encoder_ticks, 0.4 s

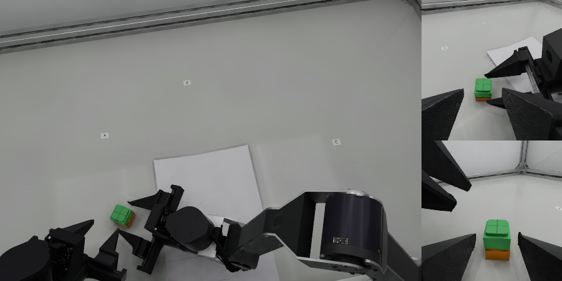R joints 65 129 47 61 5 2, 225 161 37, 46 81 -35, 87 -50 -1, 56. L joints -22 25 8 -22 6 5, 197 196 95, 68 -39 -62, -49 -87 1, 51. Camera 36 32 722, 43 -8 -90, -19 -98 0
2786,3512,2588,2740,2110,2073,56,1796,2333,2144,1802,2115,2101,51

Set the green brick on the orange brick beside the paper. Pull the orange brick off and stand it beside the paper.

2793,3383,2498,2697,2118,2076,55,1796,2333,2144,1802,2115,2101,52
